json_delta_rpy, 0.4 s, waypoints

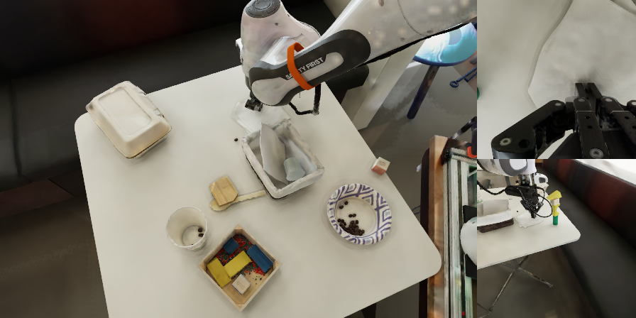R 623 -243 17, -1 -6 -100, 15 99 -6, 8. Camera 518 292 755, 14 -43 -89, -96 -28 -1

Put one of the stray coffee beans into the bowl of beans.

{"arm": {"position": {"x": -22.4, "y": 16.0, "z": 91.5}, "rotation": {"roll": 0.5, "pitch": 0.7, "yaw": 0.9}, "grip": 0.00}}
